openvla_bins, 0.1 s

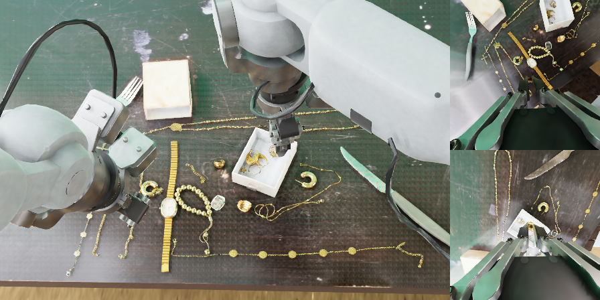R 76 -3 992, 7 51 86, 21 84 -51, 14. L -112 79 931, 19 26 95, 83 47 -30, 9. Camera 885, 0 -53 -85

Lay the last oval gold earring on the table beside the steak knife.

138 125 130 128 128 128 18 136 125 130 128 130 129 6
